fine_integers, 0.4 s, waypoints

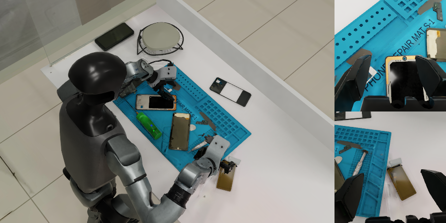R 270 -256 145, 73 19 -66, 24 -97 0, 79. L 352 83 46, 48 -49 -73, -69 -72 2, 61. Camera -201 -585 1284, 33 42 -85, 79 -62 0
26969,-25573,14534,-27456,-3392,-12525,7889,35206,8339,4588,24842,-9859,9746,6058

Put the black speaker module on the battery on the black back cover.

26967,-25562,14534,-27442,-3381,-12540,7974,37080,-6615,5205,24605,-10403,9718,6052
